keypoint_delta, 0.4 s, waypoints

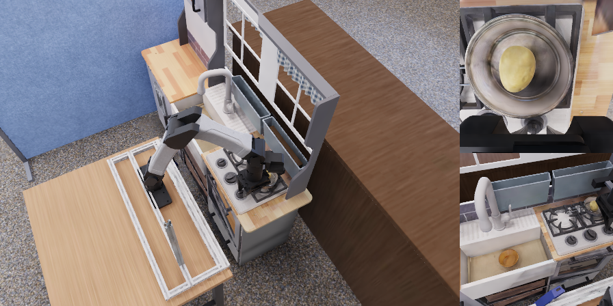R 51 1182 633, 1 100 1, 45 0 -90, 31. Camera 1209, 0 83 56, 100 0 0

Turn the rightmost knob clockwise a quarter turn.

R499500504495500502501500496
